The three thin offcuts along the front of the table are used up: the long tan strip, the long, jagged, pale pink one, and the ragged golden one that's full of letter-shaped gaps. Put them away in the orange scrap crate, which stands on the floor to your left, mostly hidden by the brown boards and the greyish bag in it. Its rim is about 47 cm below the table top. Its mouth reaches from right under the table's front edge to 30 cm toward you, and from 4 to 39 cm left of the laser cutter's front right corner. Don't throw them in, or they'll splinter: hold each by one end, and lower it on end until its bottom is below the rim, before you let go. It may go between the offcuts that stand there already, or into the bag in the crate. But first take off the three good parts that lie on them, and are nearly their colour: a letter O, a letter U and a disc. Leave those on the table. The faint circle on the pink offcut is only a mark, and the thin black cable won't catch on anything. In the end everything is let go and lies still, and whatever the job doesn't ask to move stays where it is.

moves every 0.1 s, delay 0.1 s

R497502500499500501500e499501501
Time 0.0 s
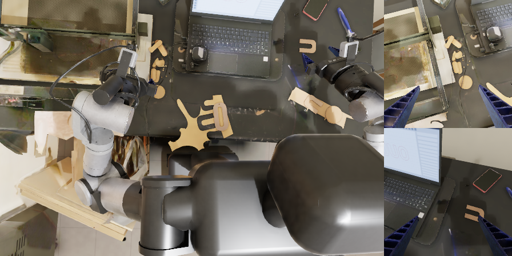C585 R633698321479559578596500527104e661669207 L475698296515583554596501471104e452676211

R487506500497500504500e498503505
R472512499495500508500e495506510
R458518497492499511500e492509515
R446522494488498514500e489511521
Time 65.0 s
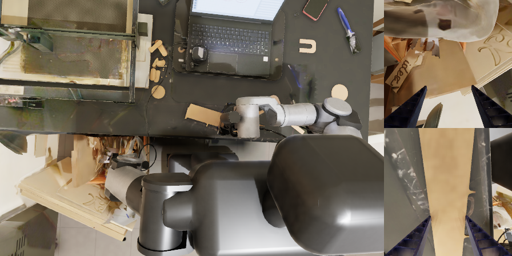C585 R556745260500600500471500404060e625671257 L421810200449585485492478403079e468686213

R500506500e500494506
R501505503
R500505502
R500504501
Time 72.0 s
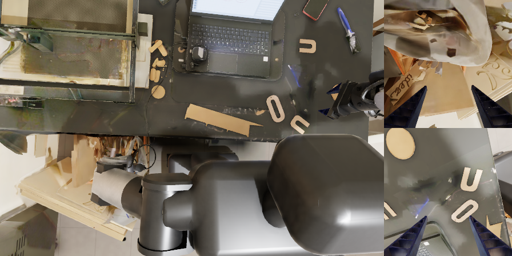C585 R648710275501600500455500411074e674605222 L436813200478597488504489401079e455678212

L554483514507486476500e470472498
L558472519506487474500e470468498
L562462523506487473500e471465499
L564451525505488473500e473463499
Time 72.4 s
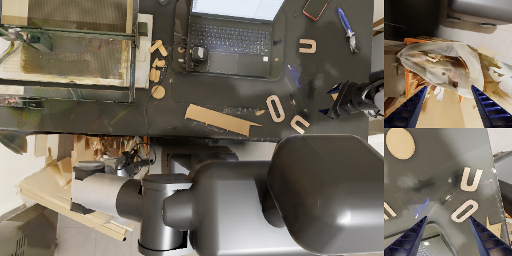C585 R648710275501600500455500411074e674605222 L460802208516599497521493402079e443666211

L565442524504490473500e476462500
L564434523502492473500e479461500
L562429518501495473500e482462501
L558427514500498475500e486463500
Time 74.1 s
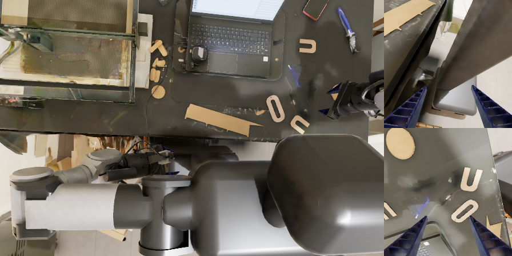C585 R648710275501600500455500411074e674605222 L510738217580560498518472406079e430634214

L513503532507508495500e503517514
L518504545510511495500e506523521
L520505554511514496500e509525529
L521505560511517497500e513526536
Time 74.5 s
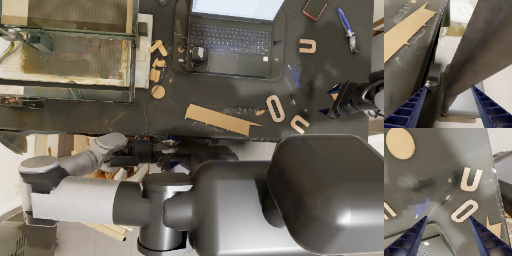C585 R648710275501600500455500411074e674605222 L517739232583555491502481402079e433640221

L520505564512518501500e517523541
L518504565512516504500e520517543
L516501562510514506500e521512542
L512500556509512508500e521507538
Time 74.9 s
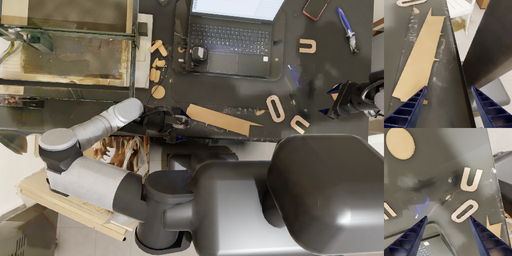C585 R648710275501600500455500411074e674605222 L524742256577561480479494402079e439648236

L509498546508508507500e517503530
L506498529505504504500e511501518
L503499512502502501500e505500508
L501500503
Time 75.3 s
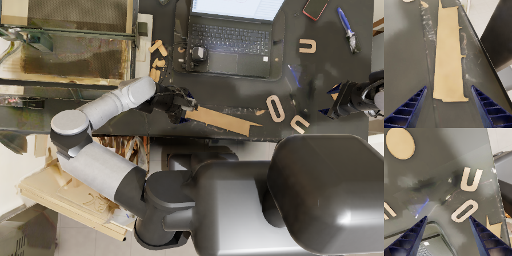C585 R648710275501600500455500411074e674605222 L527741269571567479472500404079e444649245

hold
hold
hold
L503505499
L504510498
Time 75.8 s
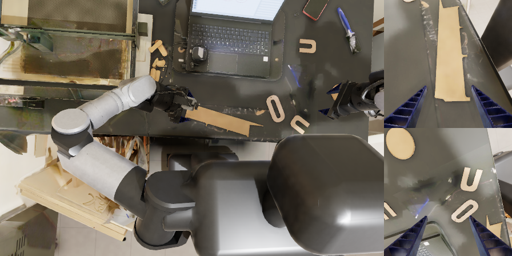C585 R648710275501600500455500411074e674605222 L527742269571567479471500404079e445650245

L504513497
L503514497
L502511498
L500508499
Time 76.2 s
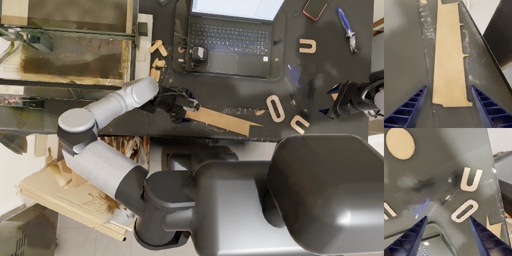C585 R648710275501600500455500411074e674605222 L529746268571567478471500404079e447653246

L499505500
L500504500
L500502500
L500502499
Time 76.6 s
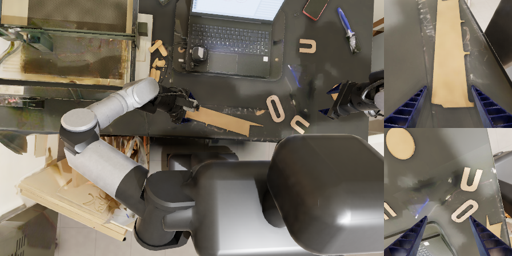C585 R648710275501600500455500411074e674605222 L528748268571567479471500404079e447654246

L499501499500499500460
L500501499500499500460
L499501500500500501460
L499501501500500501460
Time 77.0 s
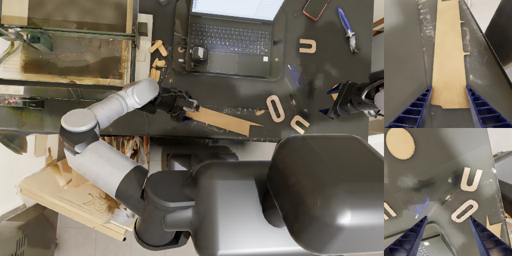C585 R648710275501600500455500411074e674605222 L529748268571567479472500404060e447654246

L499501500500500500460
L499501500500500500460
L499496500
L499491500500500499490
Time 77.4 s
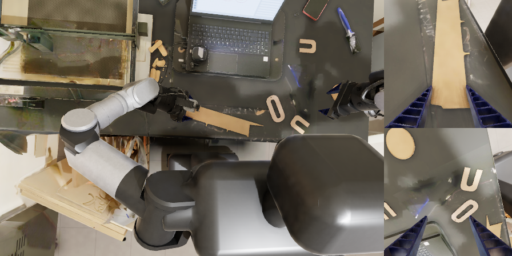C585 R648710275501600500455500411074e674605222 L528747268571567479471500404060e447654246

L500486501499500497490
L501484501499500496490
L500485500499500496490
L500490499499500497490
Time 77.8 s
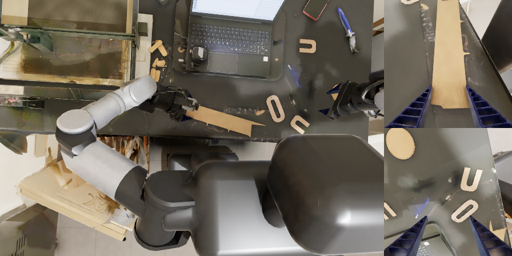C585 R648710275501600500455500411074e674605222 L529741268574563477471500404060e446652245

L500490500499499496490
L500487500499500494490
L498490501499500496490
L498496501
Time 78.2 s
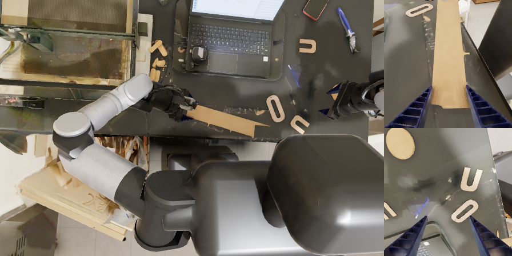C585 R648710275501600500455500411074e674605222 L529737268578558476471500404060e445652243

hold
hold
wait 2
L495499501e498498498
L479498501503500501490e492491493
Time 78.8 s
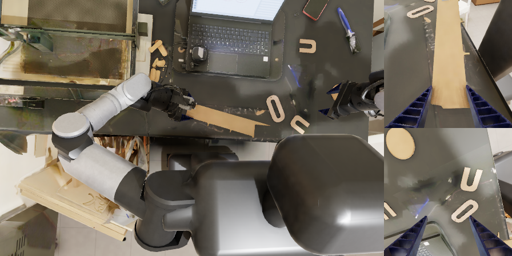C585 R648710275501600500455500411074e674605222 L528737268578557476471500404060e443650242

L458495502507501503490e483480487
L441491500509503505490e478469481
L431485497511504507490e477461477
L424479493512505508490e478453473
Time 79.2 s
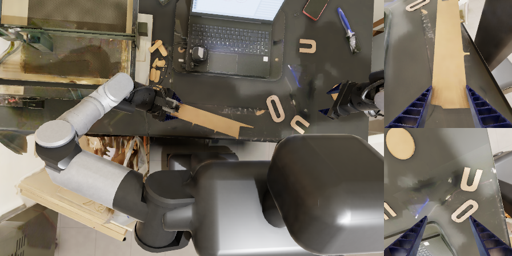C585 R648710275501600500455500411074e674605222 L505733268573565482467511406060e437639236

L423472489513507509490e483448472
L427468487512508510490e489446472
L435465485511509509490e495447475
L445465485509509509490e501451479
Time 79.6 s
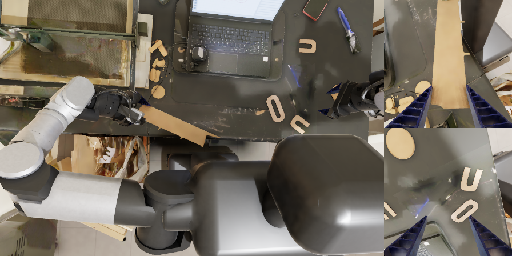C585 R648710275501600500455500411074e674605222 L475720264563577487454523414060e432619225

L456469485507508508490e504458483
L470475489505507506490e505469487
L483485493503504504490e504482493
L494495497e502493498
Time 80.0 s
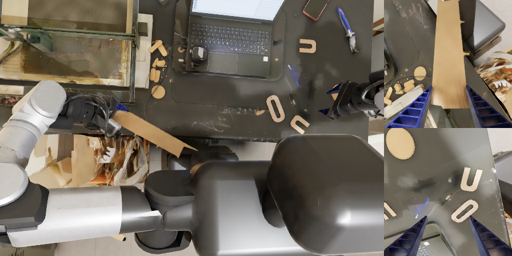C585 R648710275501600500455500411074e674605222 L461710259554584488444525421060e432605219

hold
hold
hold
hold
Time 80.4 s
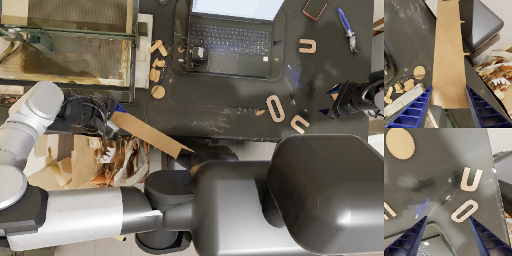C585 R648710275501600500455500411074e674605222 L461710259553584488443525421060e433604219

L498502499e500501500
L493510495501497500490e500501499
L485521487502494502490e499501497
L474531476502492505490e499500495
L463536466501490508490e499500494
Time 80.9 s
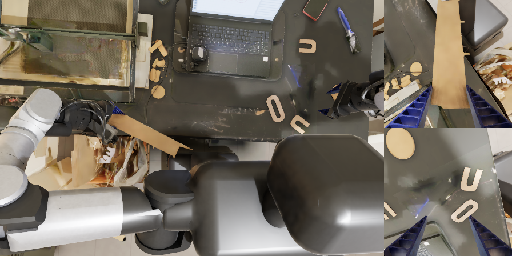C585 R648710275501600500455500411074e674605222 L455717255552585495448527419060e433604218

L451538453500489512490e500499494
L440536439498490516490e500498493
L433531425494492520490e500497493
L432522416492494522490e501497494
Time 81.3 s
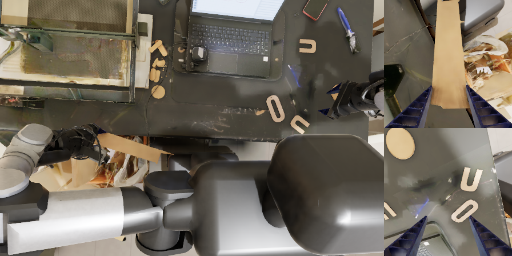C585 R648710275501600500455500411074e674605222 L432732233532595500454515412060e433603215

L436510414490496521490e501496495
L445500418488497519490e501496496
L458495434490499515490e501497497
L476495458493500508490e500498498
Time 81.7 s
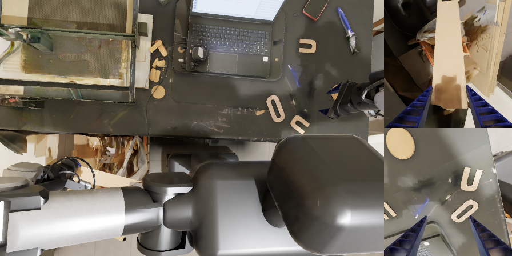C585 R648710275501600500455500411074e674605222 L409734202506599488456492411060e433602213

L491497482497499503490e500500499
L496499496
hold
hold
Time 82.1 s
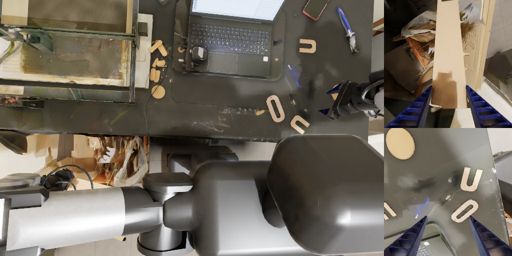C585 R648710275501600500455500411074e674605222 L407733198503599485457488410060e433602213

hold
L498502500e499502500
L494509501500500502490e497509501
L490520502500500504490e495518502
L486531504500499506490e493528502
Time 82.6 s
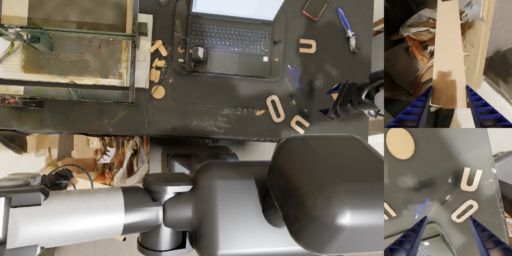C585 R648710275501600500455500411074e674605222 L405737198500599485458487410060e432607213

L484539505501498507490e492537502
L483546507502498508490e494544502
L484552508502497510490e496550502
L488556510504497511490e500555501
